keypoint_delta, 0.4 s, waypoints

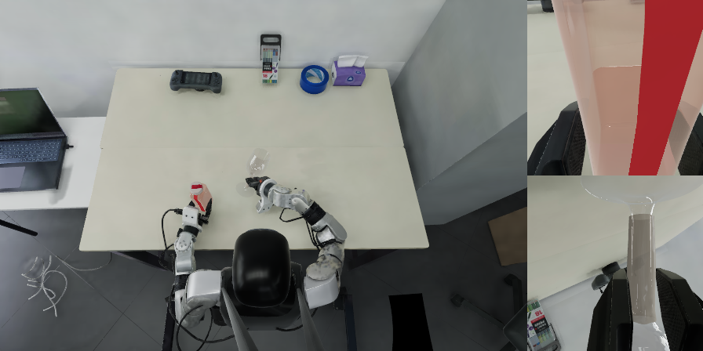R -28 969 410, -60 55 58, -80 -46 -39, 16. L -187 994 342, 25 15 96, 97 -1 -25, 43. Camera 1067, 2 92 40, 100 -2 0

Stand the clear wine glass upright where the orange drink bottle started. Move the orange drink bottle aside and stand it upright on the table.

R435507519476472502504500502 L497498498457500511539500489
